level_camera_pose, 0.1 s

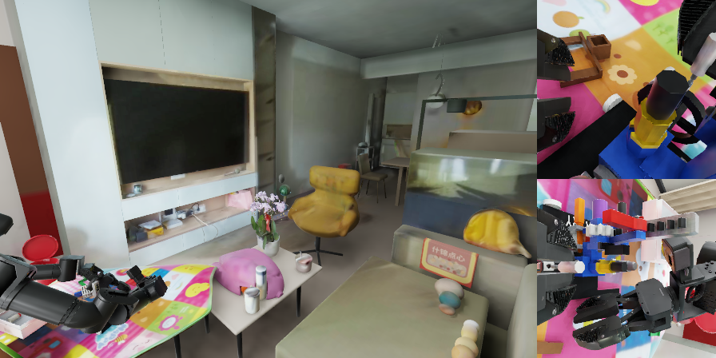R -751 906 1074, -84 49 22, 26 1 97, 13. L -802 976 1195, 67 74 10, -64 64 -44, 19. Camera 1021, 0 24 97, 100 0 0
R312727519416549522526501597013 L299744549567574510436564456019

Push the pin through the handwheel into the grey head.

R312727518416549522526501597000
